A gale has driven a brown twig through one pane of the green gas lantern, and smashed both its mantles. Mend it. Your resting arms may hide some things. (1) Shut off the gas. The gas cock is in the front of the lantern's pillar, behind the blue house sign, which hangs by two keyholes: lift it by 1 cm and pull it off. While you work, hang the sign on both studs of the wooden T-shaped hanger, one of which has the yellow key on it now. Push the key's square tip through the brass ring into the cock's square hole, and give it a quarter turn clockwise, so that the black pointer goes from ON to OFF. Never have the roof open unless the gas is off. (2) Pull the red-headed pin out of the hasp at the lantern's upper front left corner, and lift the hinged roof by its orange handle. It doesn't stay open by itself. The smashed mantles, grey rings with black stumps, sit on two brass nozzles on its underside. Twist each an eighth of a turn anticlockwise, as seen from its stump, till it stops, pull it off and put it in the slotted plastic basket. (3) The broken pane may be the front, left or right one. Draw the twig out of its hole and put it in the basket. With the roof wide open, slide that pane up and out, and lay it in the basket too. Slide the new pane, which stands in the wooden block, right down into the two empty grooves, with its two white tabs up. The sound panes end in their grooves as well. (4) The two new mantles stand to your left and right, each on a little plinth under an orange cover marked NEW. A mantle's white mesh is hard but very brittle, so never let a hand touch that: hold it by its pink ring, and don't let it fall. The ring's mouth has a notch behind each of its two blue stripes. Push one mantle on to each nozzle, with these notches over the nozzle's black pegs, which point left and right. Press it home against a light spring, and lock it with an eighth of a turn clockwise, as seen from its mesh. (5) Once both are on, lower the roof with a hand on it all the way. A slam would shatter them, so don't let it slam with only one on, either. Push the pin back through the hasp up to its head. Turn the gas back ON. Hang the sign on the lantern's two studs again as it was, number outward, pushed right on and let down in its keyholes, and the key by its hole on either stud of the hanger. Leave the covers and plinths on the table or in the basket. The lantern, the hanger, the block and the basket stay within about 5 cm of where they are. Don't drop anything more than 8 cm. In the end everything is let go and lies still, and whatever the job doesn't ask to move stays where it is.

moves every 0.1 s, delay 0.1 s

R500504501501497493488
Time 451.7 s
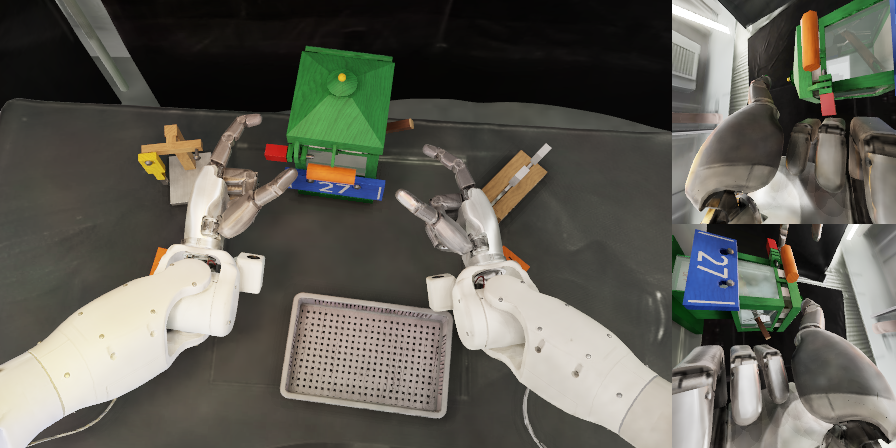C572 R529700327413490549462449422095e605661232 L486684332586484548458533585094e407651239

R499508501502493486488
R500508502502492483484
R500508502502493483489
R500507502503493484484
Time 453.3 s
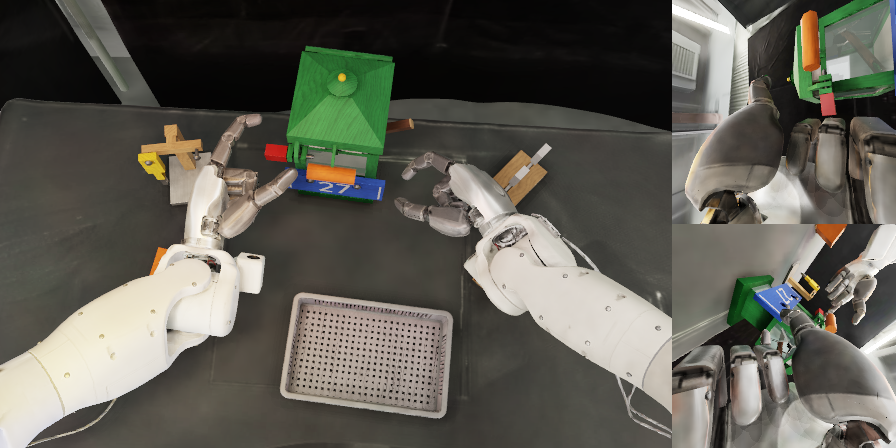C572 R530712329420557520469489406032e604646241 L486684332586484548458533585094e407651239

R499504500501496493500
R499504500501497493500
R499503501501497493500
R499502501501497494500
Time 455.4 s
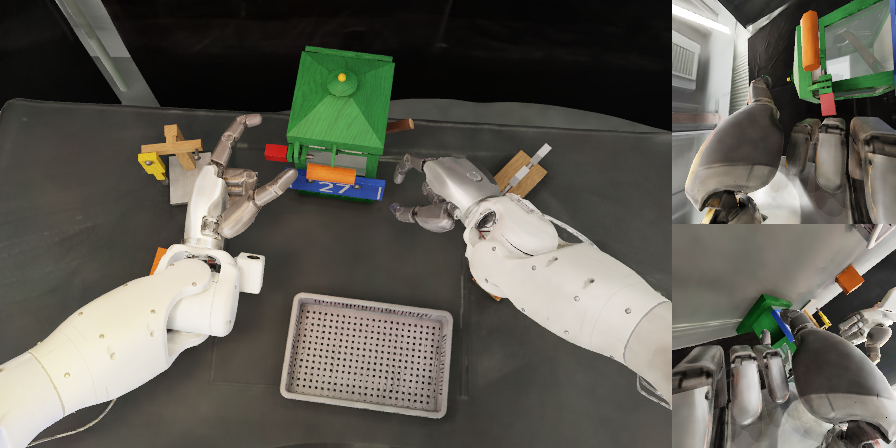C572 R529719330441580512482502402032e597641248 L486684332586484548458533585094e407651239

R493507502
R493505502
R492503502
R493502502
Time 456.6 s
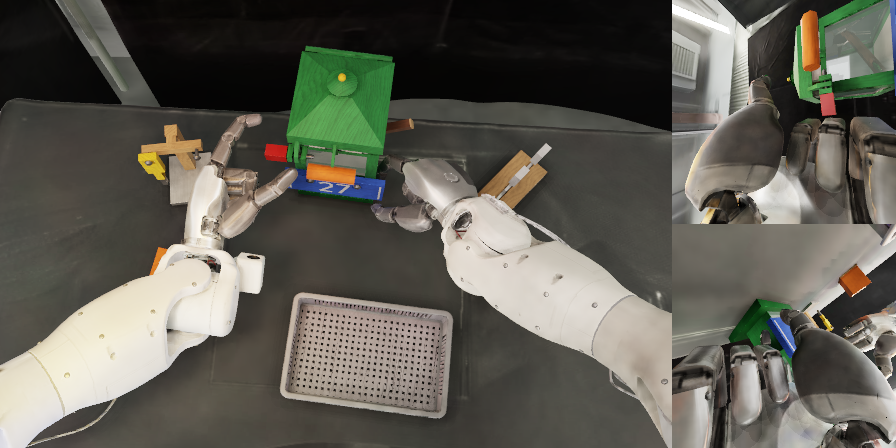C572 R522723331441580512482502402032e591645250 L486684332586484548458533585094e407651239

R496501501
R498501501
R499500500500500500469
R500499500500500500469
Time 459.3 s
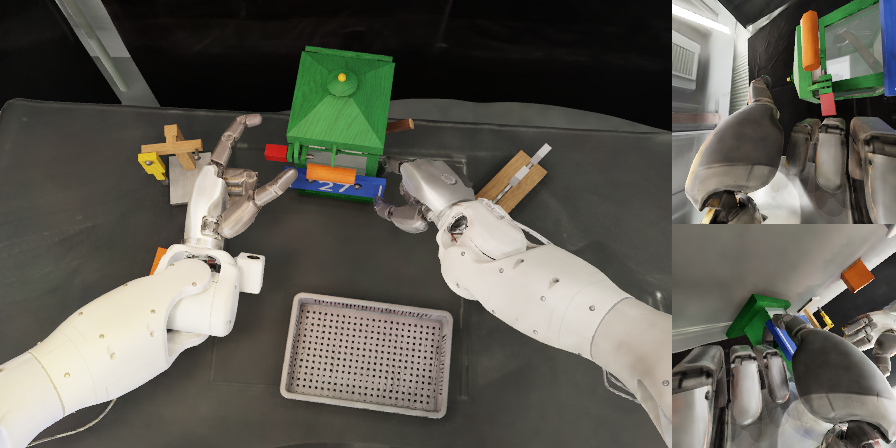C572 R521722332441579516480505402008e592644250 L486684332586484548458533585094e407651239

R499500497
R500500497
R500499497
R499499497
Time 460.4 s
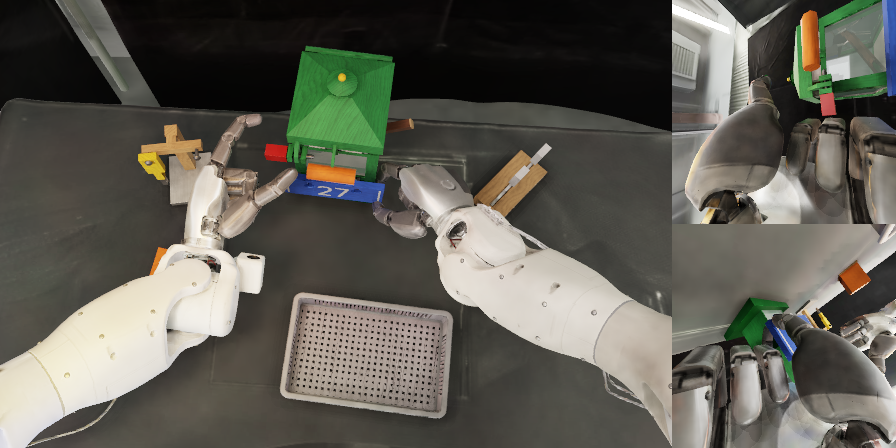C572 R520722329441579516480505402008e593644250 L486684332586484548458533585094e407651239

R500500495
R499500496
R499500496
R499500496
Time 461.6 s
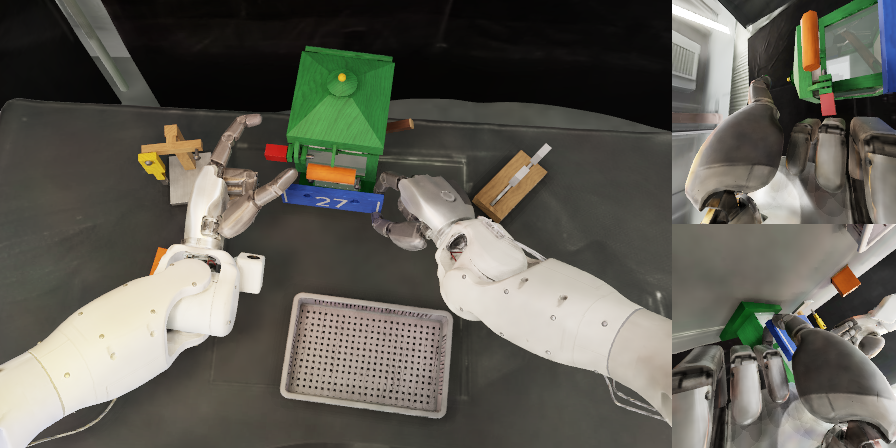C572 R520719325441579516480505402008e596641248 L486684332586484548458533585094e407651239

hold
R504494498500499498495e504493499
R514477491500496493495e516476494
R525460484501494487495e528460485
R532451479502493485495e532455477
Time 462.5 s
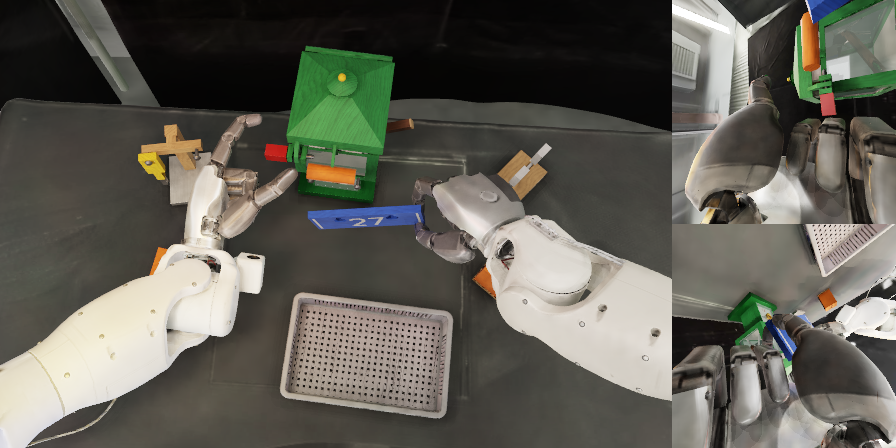C572 R533698314459590513493511401008e610622238 L486684332586484548458533585094e407651239

hold
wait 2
R506488504499502503495e506499494
R521458512496504512495e518497478
R531432515494504520495e526497466
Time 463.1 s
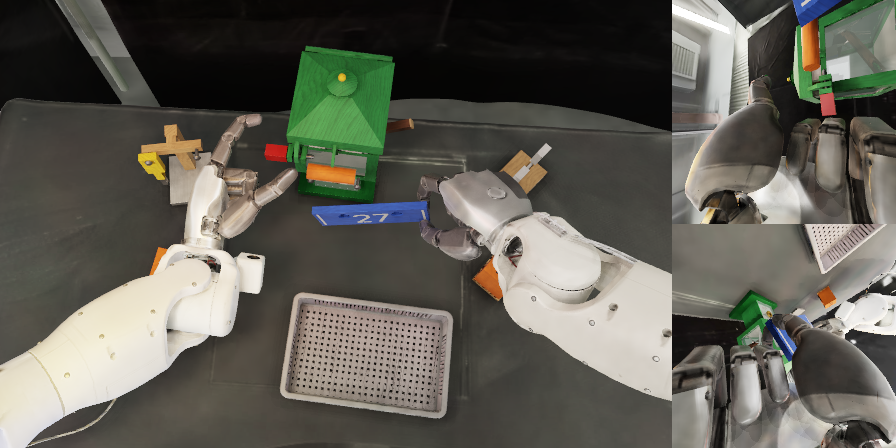C572 R536693315455589512491508401008e612621236 L486684332586484548458533585094e407651239

R528439510497503517495e521499470
R513472504500502508495e509500486
R503495501
hold
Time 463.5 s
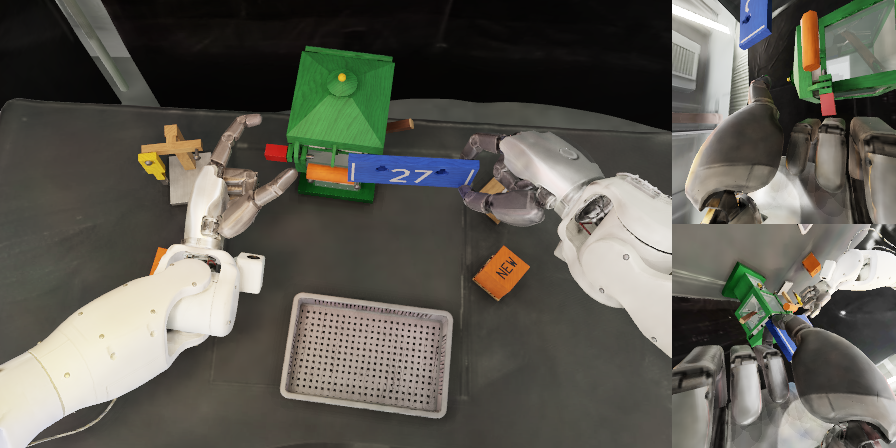C572 R544675318440579511486502401008e619620226 L486684332586484548458533585094e407651239

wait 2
L499500500499500499500e500501500
L497501502496498496500e500502499
L494503504493497491500e500504497
L492504504490496487500e499506496
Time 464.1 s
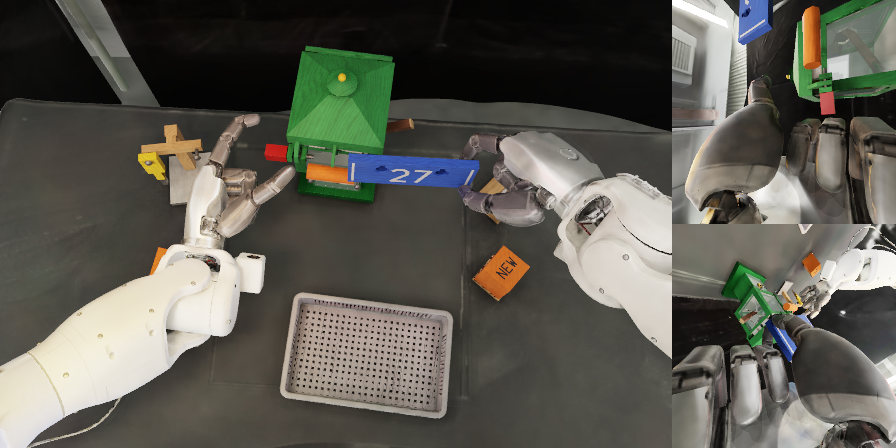C572 R544675318440579511486502401008e619620226 L485684332584482551459538583094e407652238

L490506505486494484500e499508494
L488508505484493480500e499509492
L487510504483493477500e499510491
L486511503482493474500e498511490
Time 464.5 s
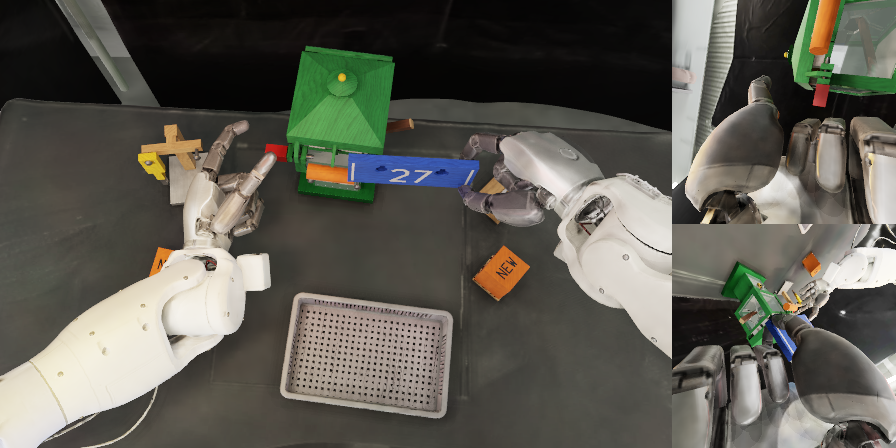C572 R544675318440579511486502401008e619620226 L480686334573472563466564568094e406655235

L486512502481492472500e498511489
L486513500481492471500e497511488
L486512498481492469500e497511487
L486512497482492468500e497511486
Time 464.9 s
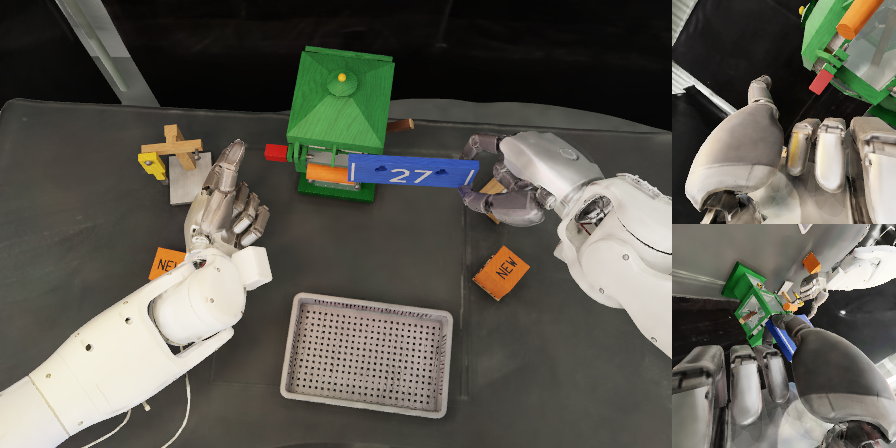C572 R544675318440579511486502401008e619620226 L474690335550465579493590544094e406660231

L487511497483492468500e497510486
L487509496484492469500e497509486
L488507495487493470500e497508486
L488506495488493472500e497507487
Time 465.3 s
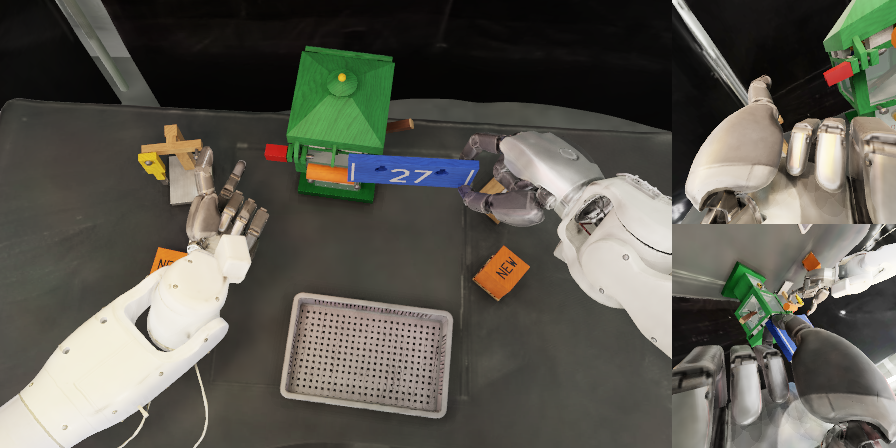C572 R544675318440579511486502401008e619620226 L469693334523468592534591523094e404664225

L489504495489493475500e497506488
L490502496491493477500e498506489
L491502496493494480500e498505490
L493502497495495484500e498504492
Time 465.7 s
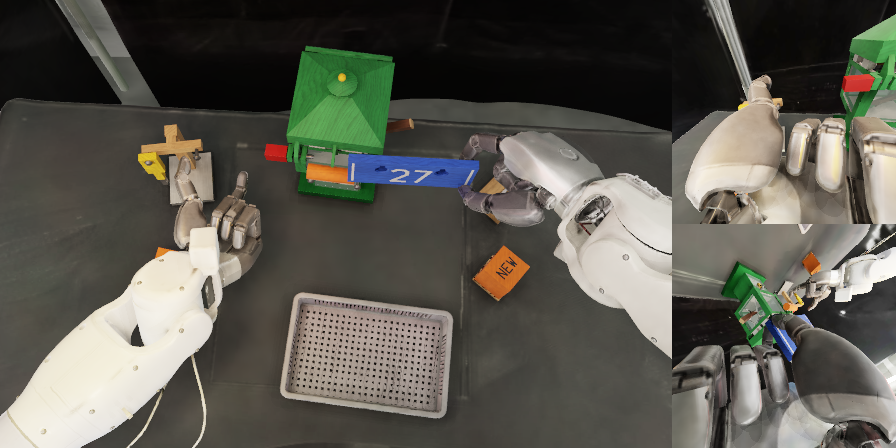C572 R544675318440579511486502401008e619620226 L464694332503477597564576516094e403666220

L495501498496497489500e499502495
L497500498498498494500e499501497
Le500501498
hold
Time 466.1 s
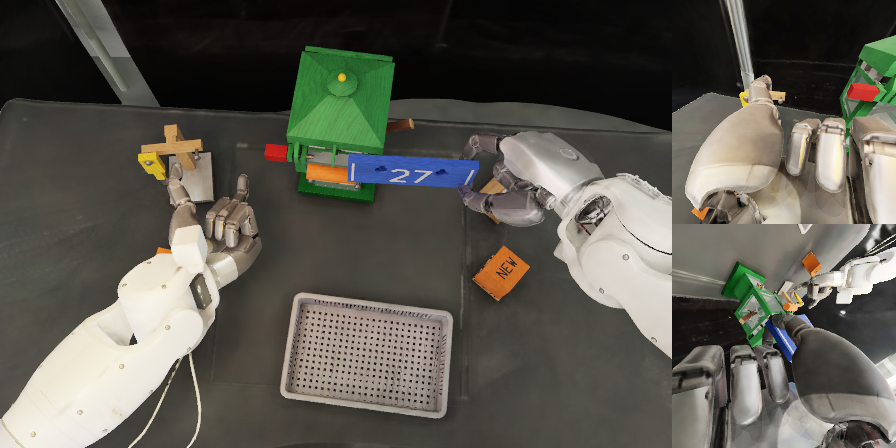C572 R544675318440579511486502401008e619620226 L462694332496481598573567516094e403667218

hold
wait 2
L498503501498500498500e500501499
L491511503493499492500e501504496
L483520504487497484500e503508492
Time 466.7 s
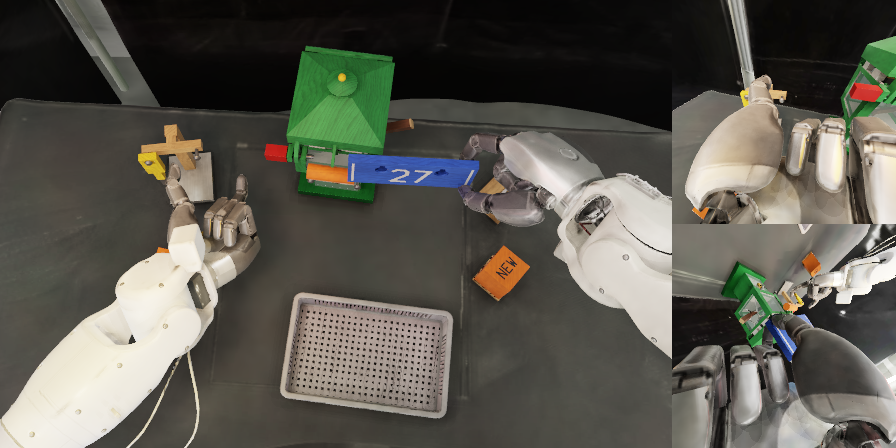C572 R544675318440579511486502401008e619620226 L461695332495484599575565514094e403668217

L477524503484496476500e504510488
L473524501484496470500e504511485
L469520498485495466500e504512483
L468514496488493465500e504511483
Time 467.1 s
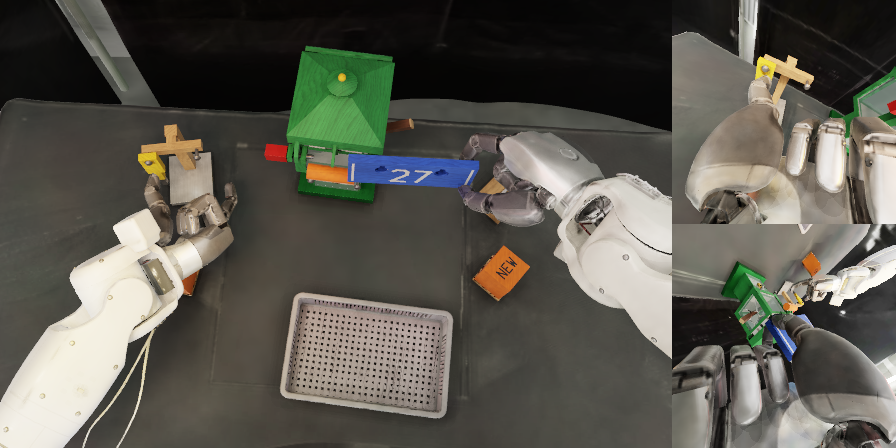C572 R544675318440579511486502401008e619620226 L450705333488510599594534508094e405672212

L469508496492493468500e504509484
L473504496496494474500e503507487
L483501497498496484500e502504492
L494500499499498494500e501502497
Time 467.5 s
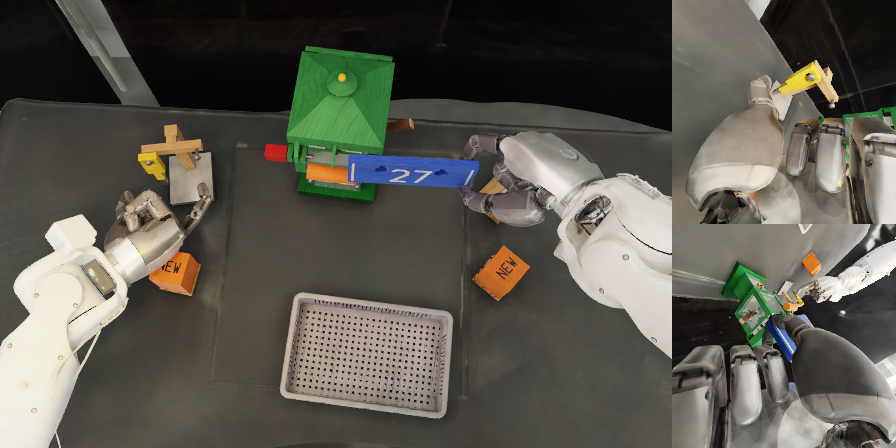C572 R544675318440579511486502401008e619620226 L437707332487525596599494515094e406675207

hold
hold
hold
hold
L499501504501502500460
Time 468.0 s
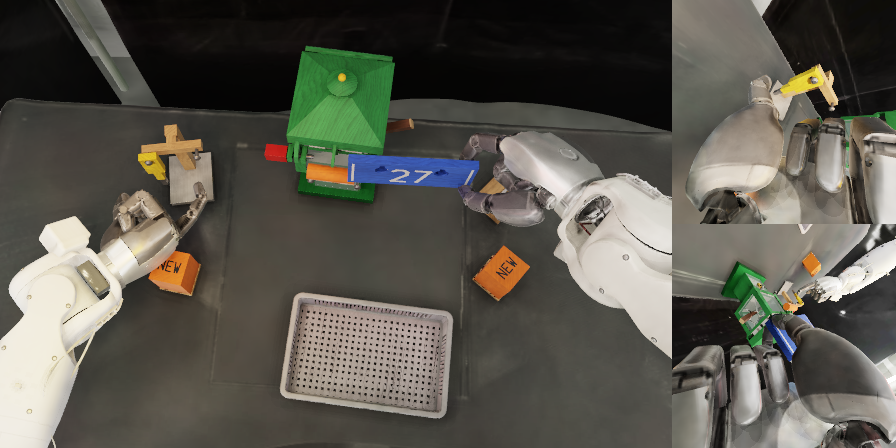C572 R544675318440579511486502401008e619620226 L436707332487526596598491516094e406676206

L498502508501503500460
L498501508501502500475
L499501507500501500495
L500501507
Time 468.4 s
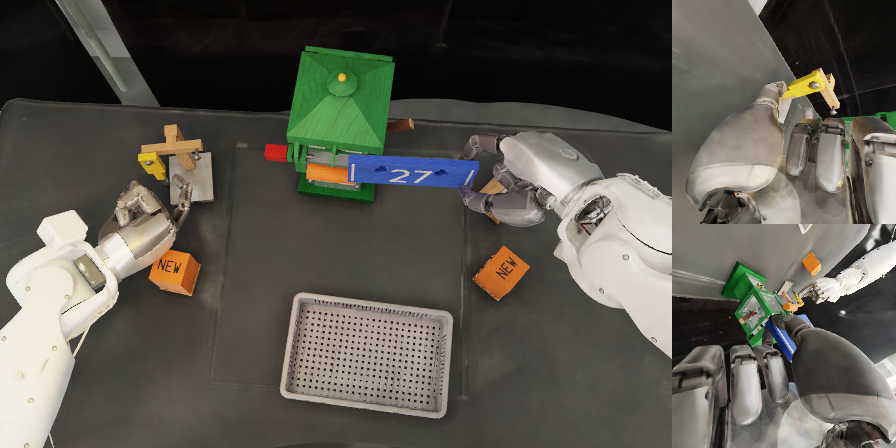C572 R544675318440579511486502401008e619620226 L436708334489525596599490513048e407675209

L500501508
L500501507e498495508
L500500506e497494507
L498499504
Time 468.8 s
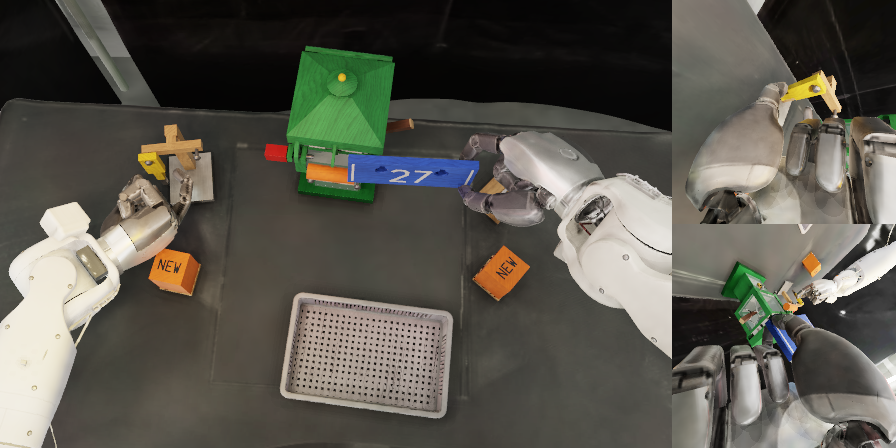C572 R544675318440579511486502401008e619620226 L436709337490526596599490513046e408675212

L500500504
L500501504
L500500504
L500500504
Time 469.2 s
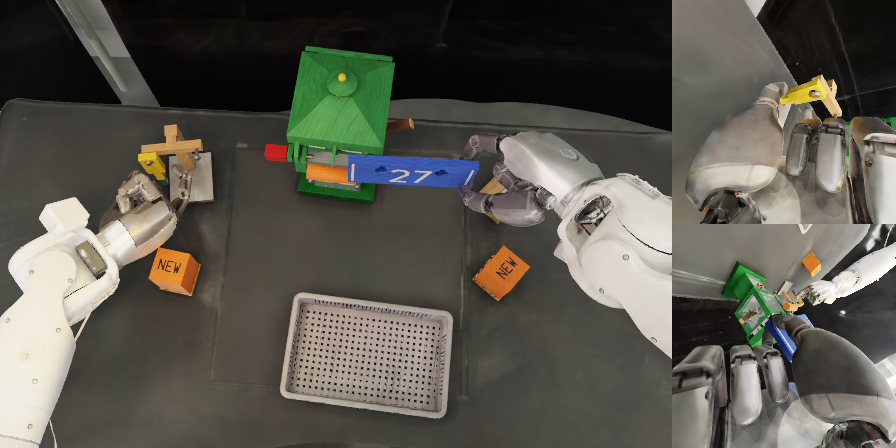C572 R544675318440579511486502401008e619620226 L435709339489525596599490513046e408674214

L500500504
L500500503e497495505
L500500503e496494505
L499500504
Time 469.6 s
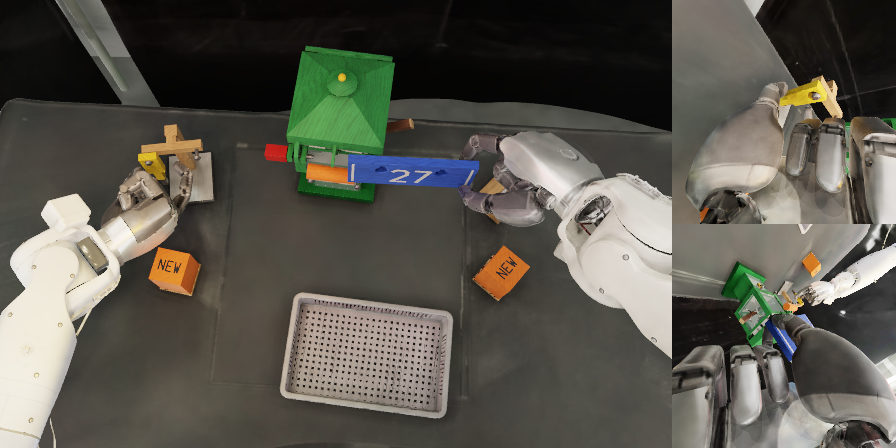C572 R544675318440579511486502401008e619620226 L435710340490525596599490513046e408673216

L500500504
L500500503
L500500502501500499464
L500500501501500500464
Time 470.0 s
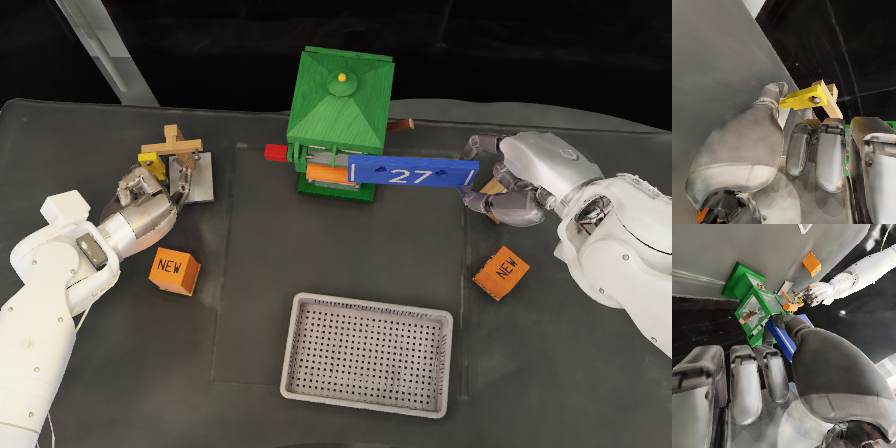C572 R544675318440579511486502401008e619620226 L435710341489525596599490513035e408673217

L500500500500500500488
L500499500500500500488
L500499500500501500488
L500498500
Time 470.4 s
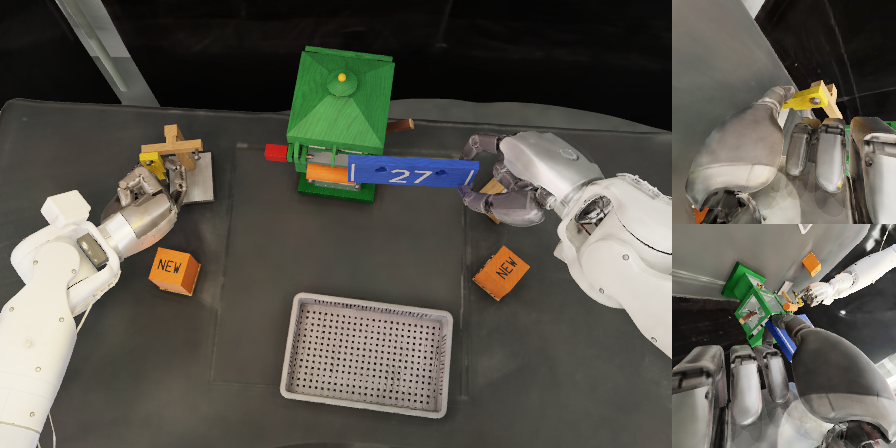C572 R544675318440579511486502401008e619620226 L435710341490525596599490513024e408673217

L500495500
L500496500
hold
hold
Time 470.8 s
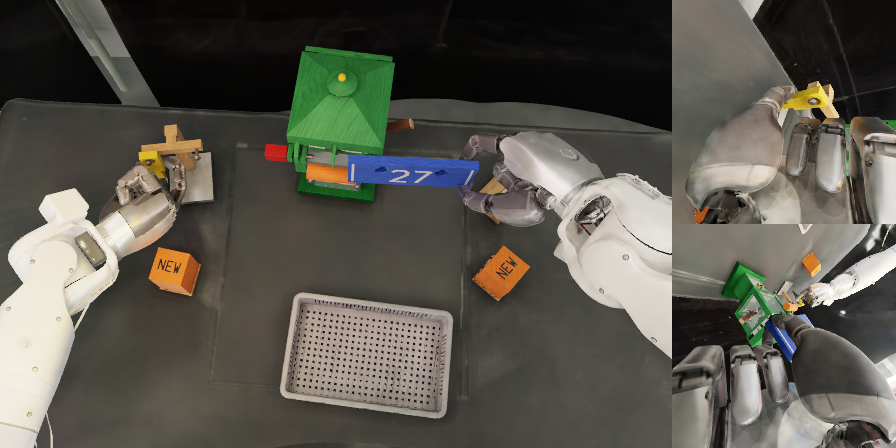C572 R544675318440579511486502401008e619620226 L435709341490525596599490513024e408672217

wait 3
L499501500499499499490
L498502500499499497490
hold
hold
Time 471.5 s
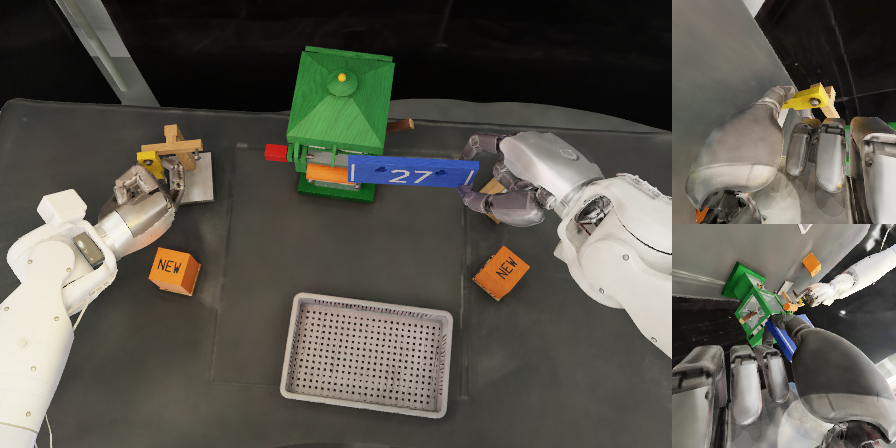C572 R544675318440579511486502401008e619620226 L434709341490526596598488514024e408673217

hold
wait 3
L501499499
hold
hold
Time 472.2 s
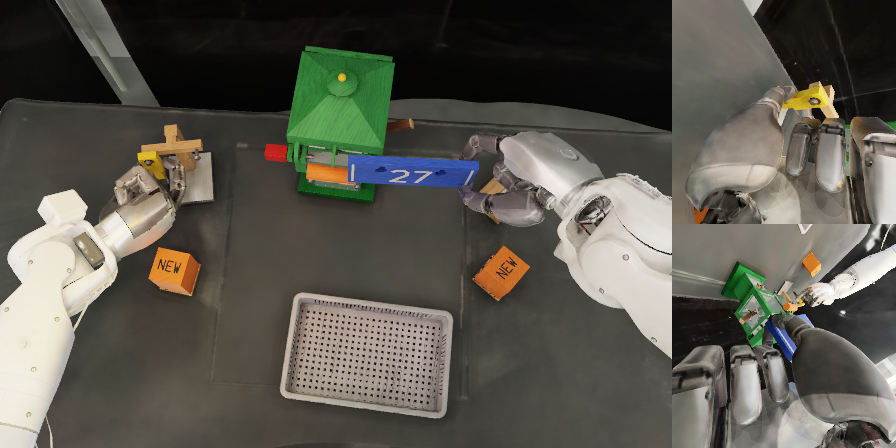C572 R544675318440579511486502401008e619620226 L435709341490526596598487513024e408673217

hold
L499500499
L500500497
L500500496
L500500497
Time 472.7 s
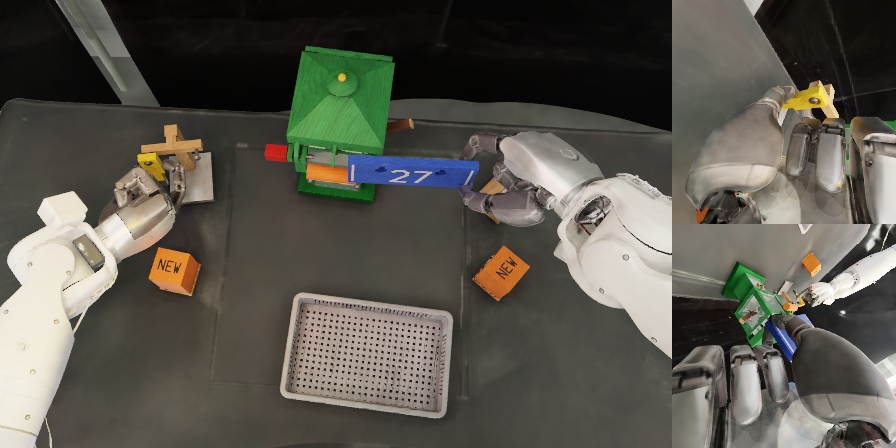C572 R544675318440579511486502401008e619620226 L435709340490526596598487513024e407673216

L500500497
L500500497e494495499
L500500497e494494500
hold
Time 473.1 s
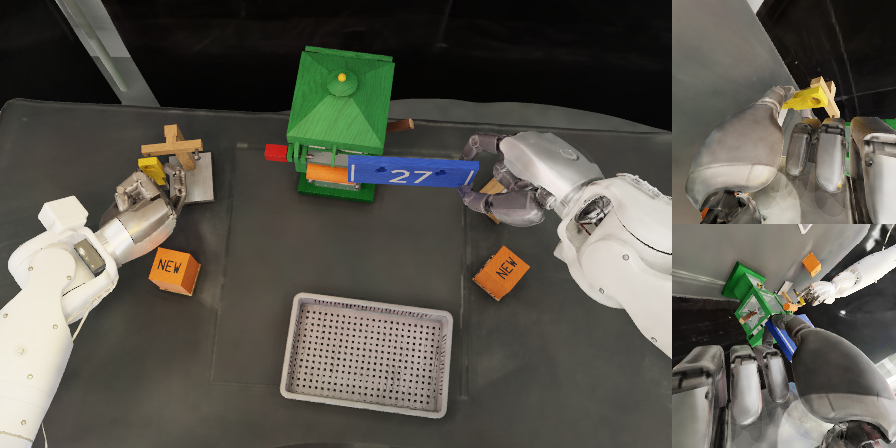C572 R544675318440579511486502401008e619620226 L435709339490526596598487514024e406672215

hold
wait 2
L500500498
L500500496
L500500495
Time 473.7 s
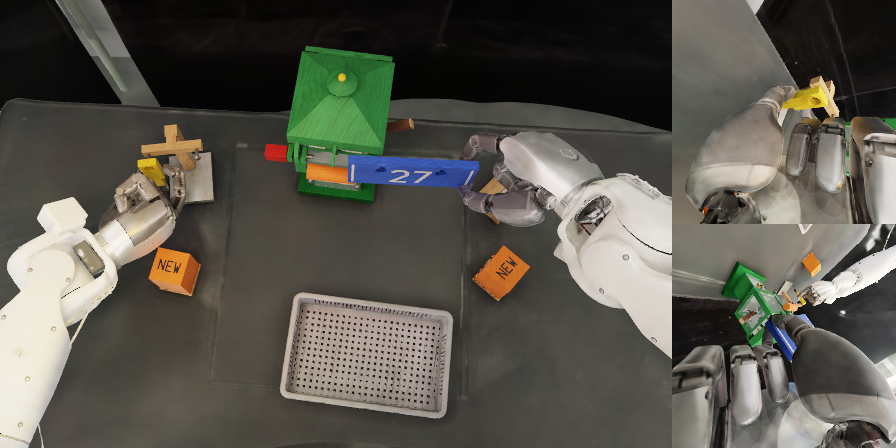C572 R544675318440579511486502401008e619620226 L435709338490526596598487513024e405671214

L500501495
L500501496
L500500496
L500500497
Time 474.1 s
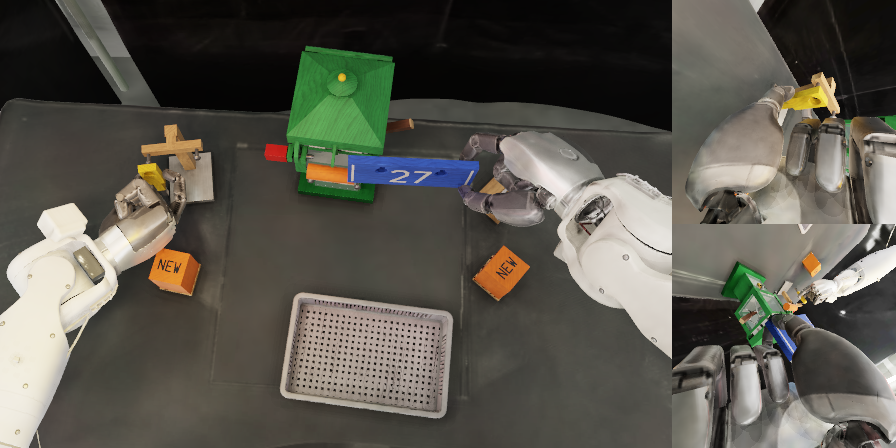C572 R544675318440579511486502401008e619620226 L435709336490526596598487513024e404671213

L500500497
L500500498
L500496497
L500491495
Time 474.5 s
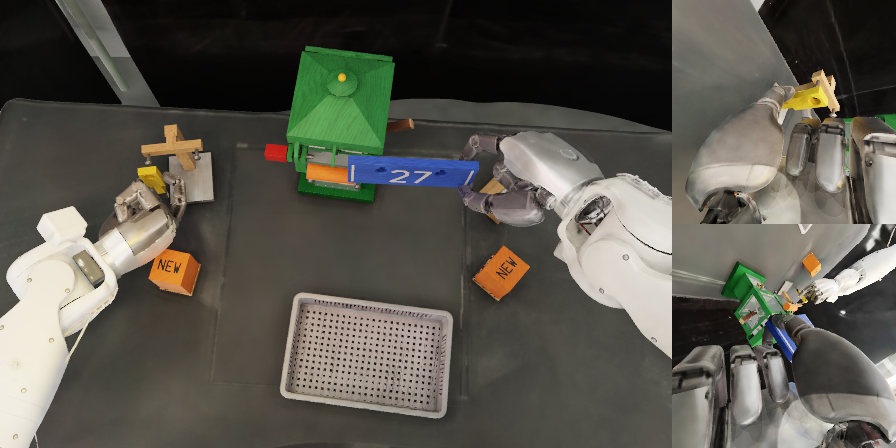C572 R544675318440579511486502401008e619620226 L436709335490526596598487513024e404671212

L500494497
L500499499
hold
hold
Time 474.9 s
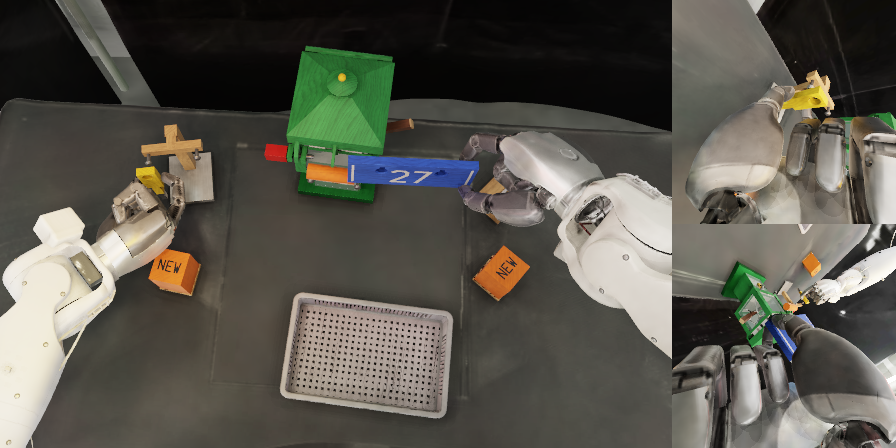C572 R544675318440579511486502401008e619620226 L436706334490526596598487514024e402670210

hold
L502498500502501502490e498498501
L508492499506505508490e493492503
L517485497512510515490e487483504
L524481491517514519490e483476505
L528481481519518521490e480471503
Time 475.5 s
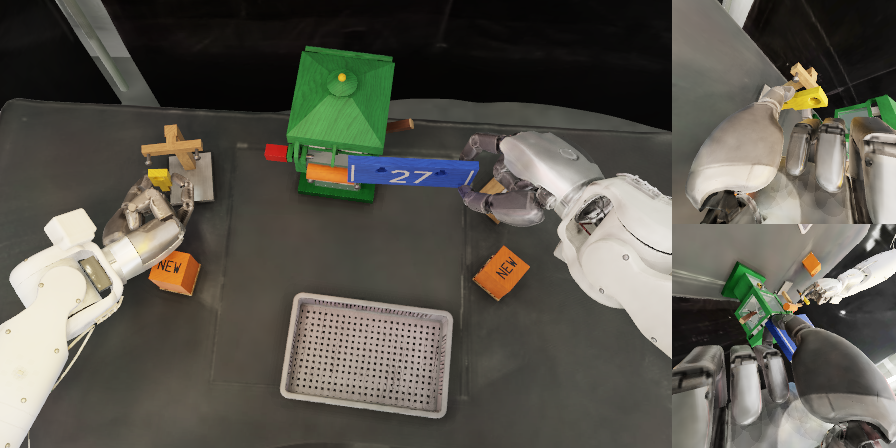C572 R544675318440579511486502401008e619620226 L442702333498512599600502502024e398665211

L529485470519521520490e480469501
L528491462518522518490e481469498
L523497458515521514490e485472497
L516500462510518510490e488478496
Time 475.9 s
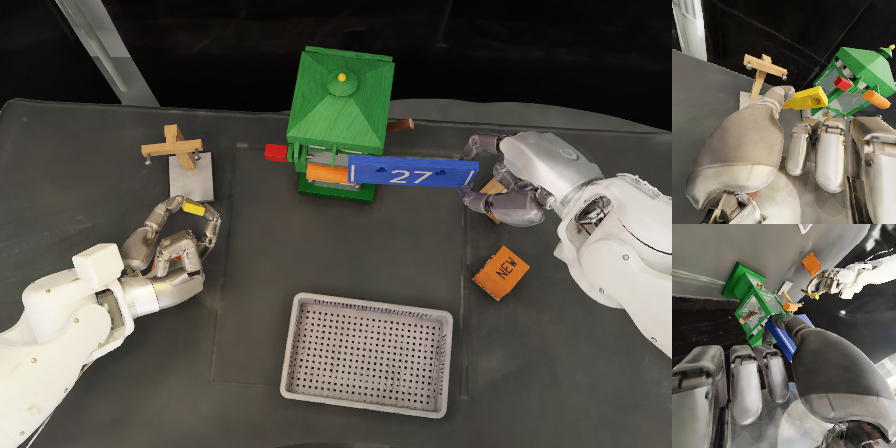C572 R544675318440579511486502401008e619620226 L454697321524491597593529479024e391654212

L508501475505511506490e493486497
L502500491502504502490e497495499
hold
hold
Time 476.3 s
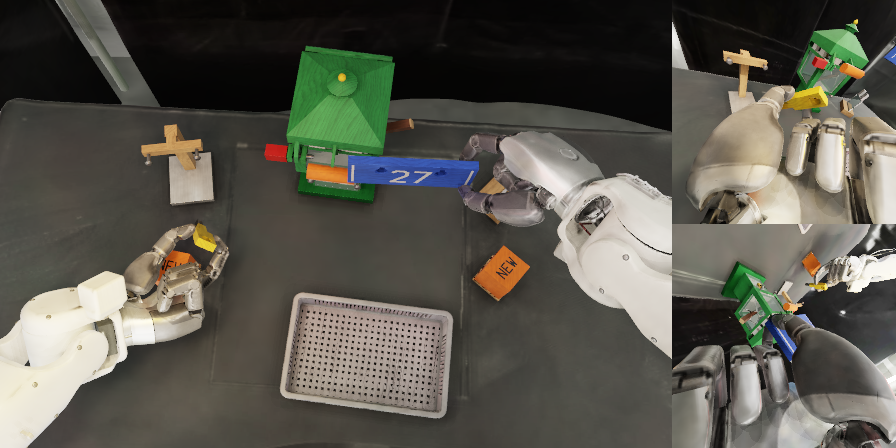C572 R544675318440579511486502401008e619620226 L458698310542485590585540467024e388648211

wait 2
L503502501501501501490e501502503
L512508503504504504490e506506510
L525514506508508508490e512510520
L538518508512512511490e518512529
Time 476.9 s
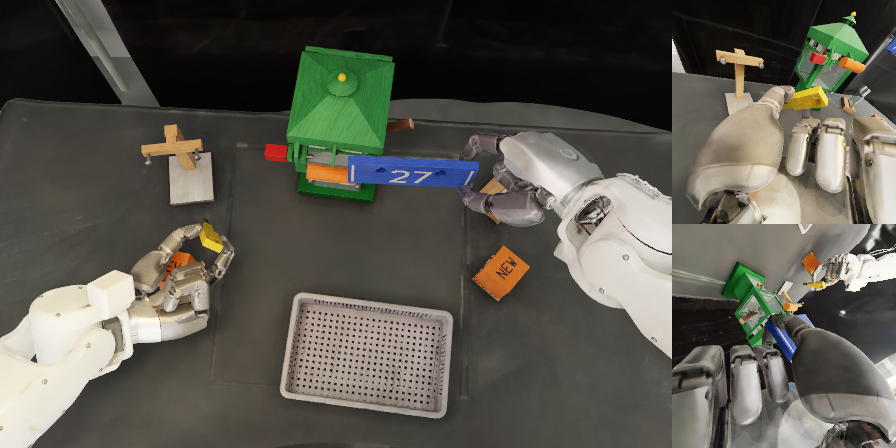C572 R544675318440579511486502401008e619620226 L462701311546483587582546465024e390650214

L549520508516517514490e524510537
L556520506519521517490e529505543
L558517505522525520490e533498546
L554515504524528522490e536491546
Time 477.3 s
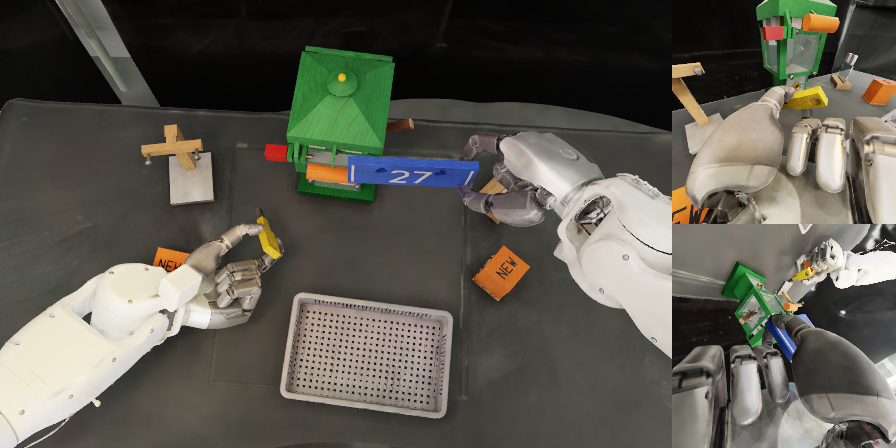C572 R544675318440579511486502401008e619620226 L483710313572479566557572461024e400652229

L546512504525529523490e537485543
L534509505524527523490e535481537
L523505507521523520490e530480530
L513502508516518516490e524483521
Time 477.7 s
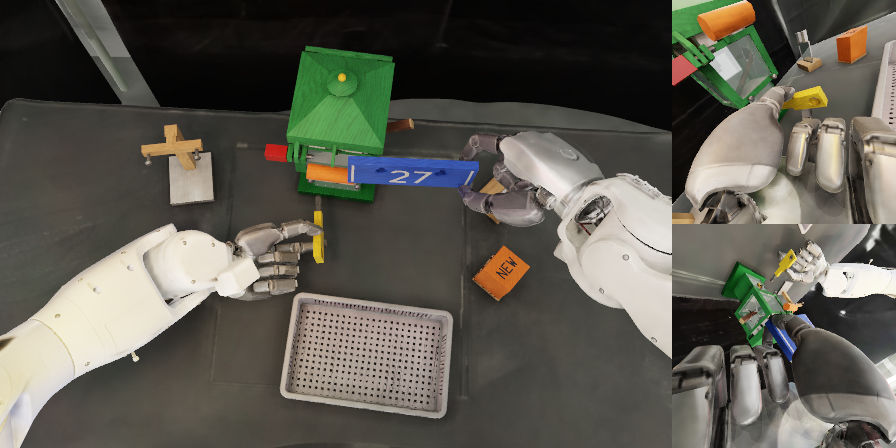C572 R544675318440579511486502401008e619620226 L498716313595490529518595473024e413648245

L507500506510511510490e515489512
L503500503504504504490e506496505
hold
hold
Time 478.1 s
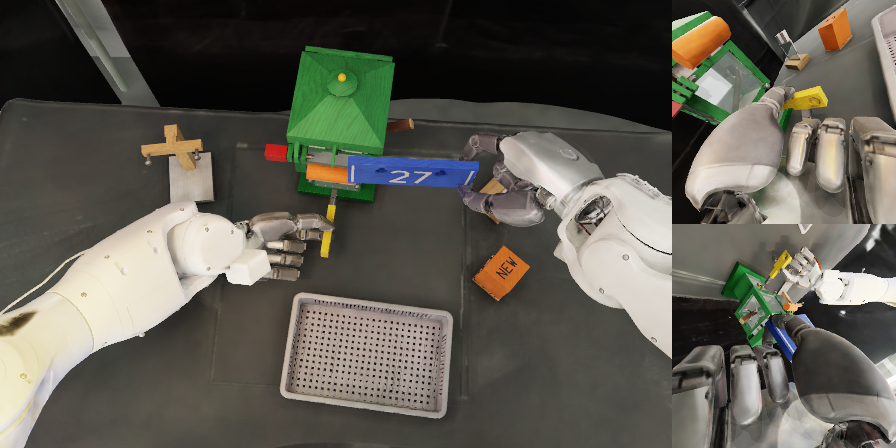C572 R544675318440579511486502401008e619620226 L502717315599502511499599487024e420643251

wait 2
L500504503
L500508505500500499490
L501509504
L501507503
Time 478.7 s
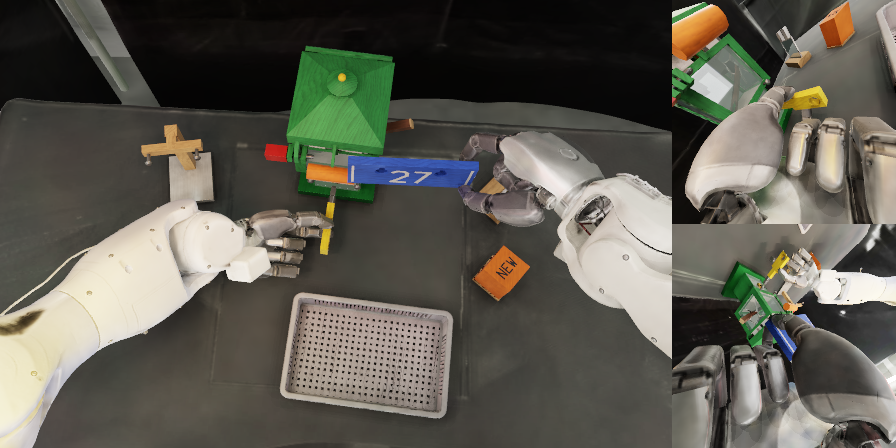C572 R544675318440579511486502401008e619620226 L501719317599502511499599488024e422644252

L502503504e509497505
L502500505e509494506
L502498507
L501500507
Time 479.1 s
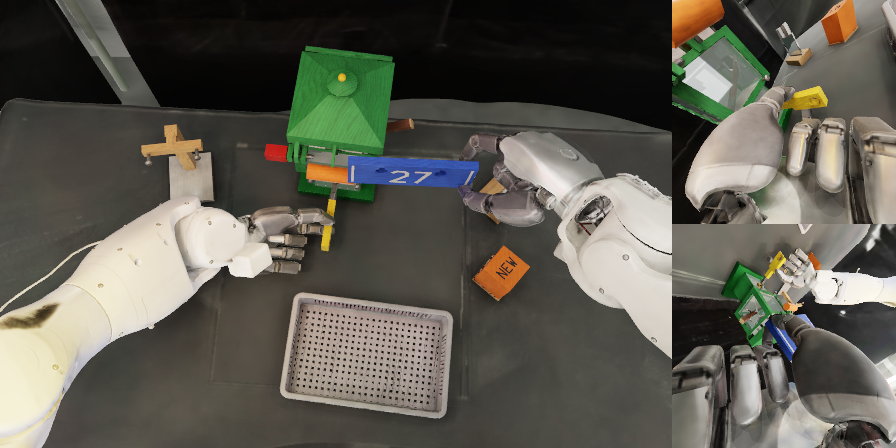C572 R544675318440579511486502401008e619620226 L502721319599502511500599487024e425644253

L502500506
L502500504
L501500503
L501500504e508495504
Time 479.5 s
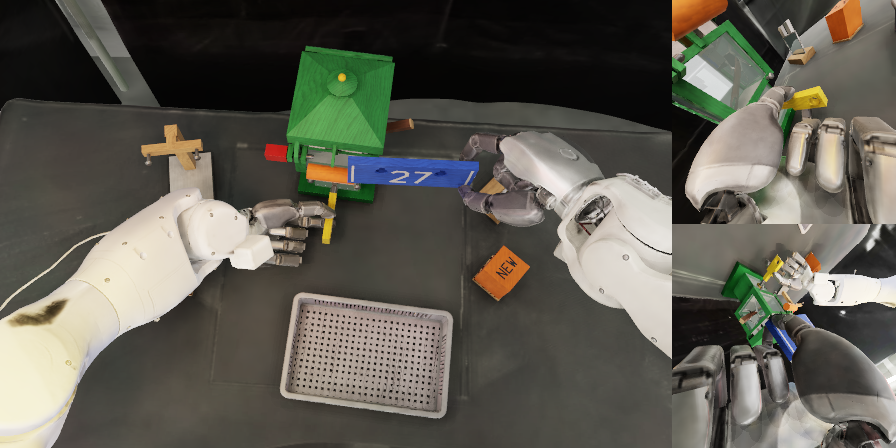C572 R544675318440579511486502401008e619620226 L502721322599502511500599488024e428645254

L501500504e509494505
L501500504
L501500503
L501500503
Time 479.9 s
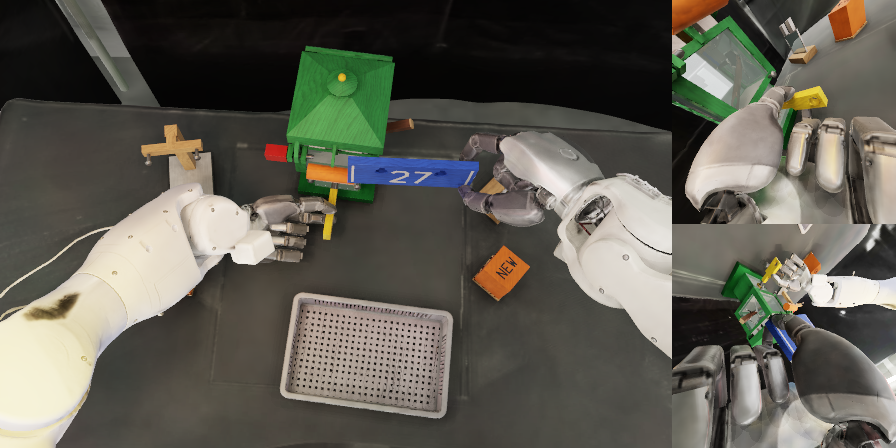C572 R544675318440579511486502401008e619620226 L502721323599502511500599488024e430644255

L501500503
hold
L500500501e505495503
L500500502e507495504
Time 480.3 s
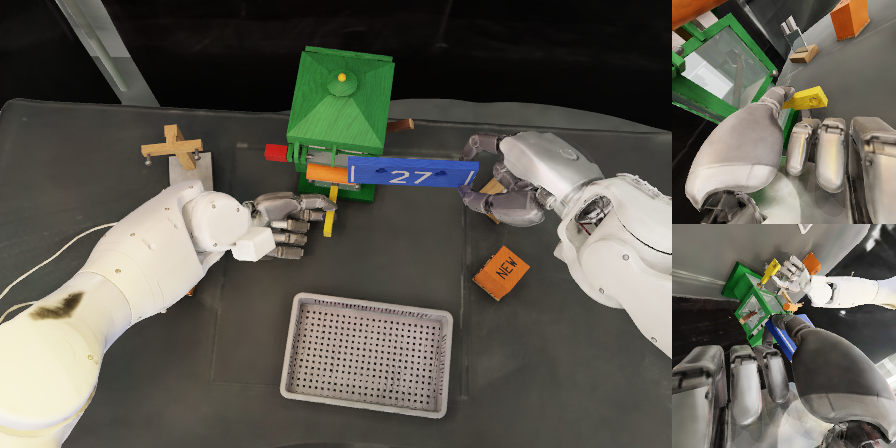C572 R544675318440579511486502401008e619620226 L503721324599501511500599487024e432644256

L501500503
L501500504
L501500503
L501500503
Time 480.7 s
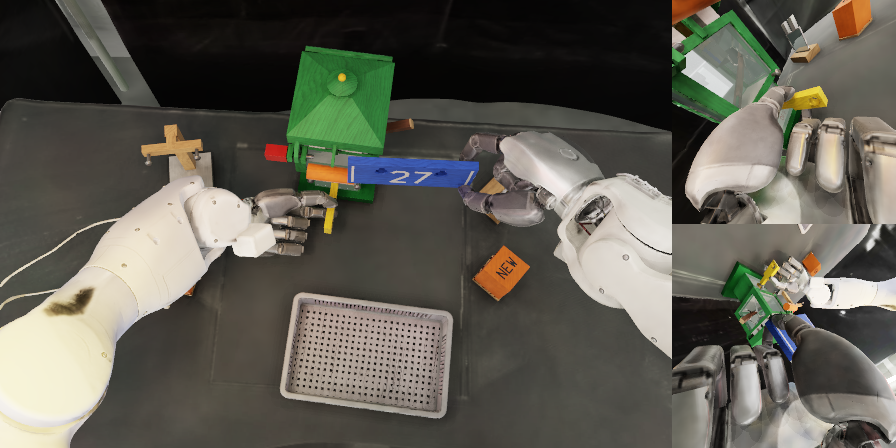C572 R544675318440579511486502401008e619620226 L503721326599502511500599488024e434644257

L501500503
hold
Le503496502
Le502496502
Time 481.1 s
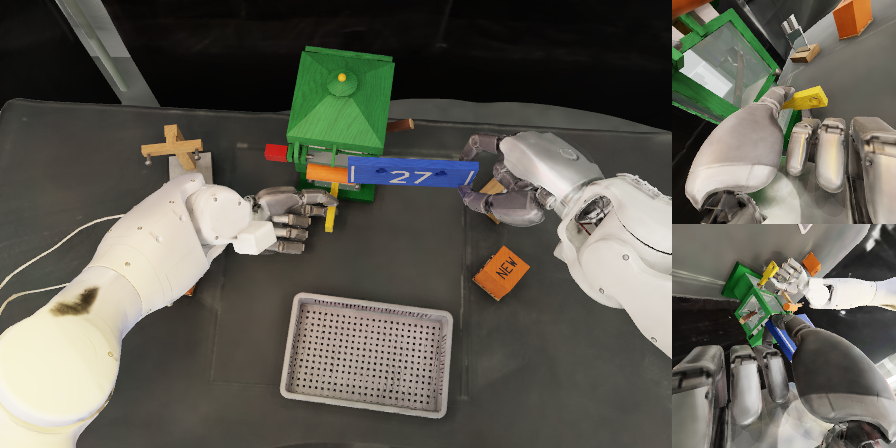C572 R544675318440579511486502401008e619620226 L503721326599501511500599487024e435644257

hold
hold
hold
L499500501501499500524
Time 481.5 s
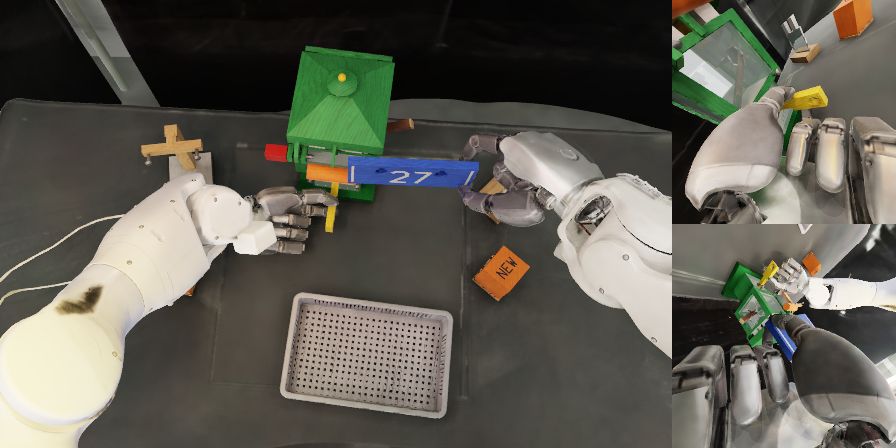C572 R544675318440579511486502401008e619620226 L503721326599501511500599487024e436644257

L499500501501499500524
L499499501500499500516
hold
hold
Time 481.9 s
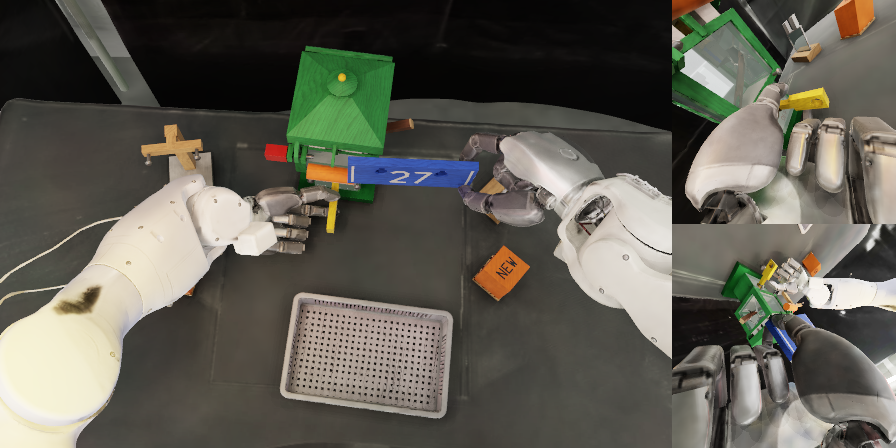C572 R544675318440579511486502401008e619620226 L503721326599501512500599488042e435643257

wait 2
L497499497
L495498495
L494498495
L495498495
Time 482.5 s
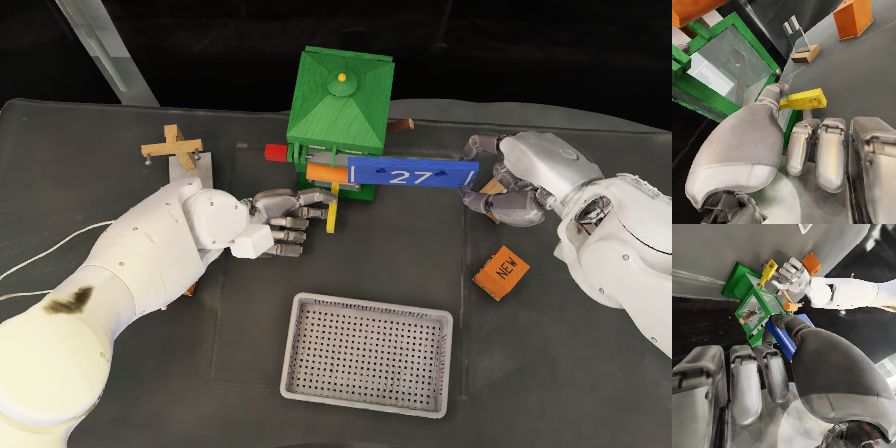C572 R544675318440579511486502401008e619620226 L502720325599501512500599488042e434642257

L495498495
L495498496
L496499497e501492502
L497499497e502492503
